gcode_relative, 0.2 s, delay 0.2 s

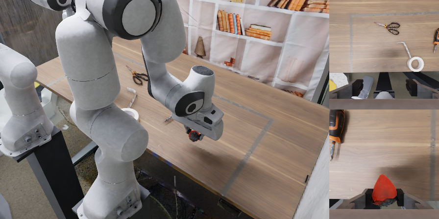R 312 -349 109, -2 0 -100, 0 -100 0, 38. L 323 242 303, -2 0 -100, -3 -100 0, 78. Camera -321 -679 845, 60 45 -66, 60 -80 1

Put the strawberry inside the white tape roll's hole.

T1 G91 G1 X-0.2 Y25.9 Z-0.8 A0.1 B-0.1 C0.1 S32.3
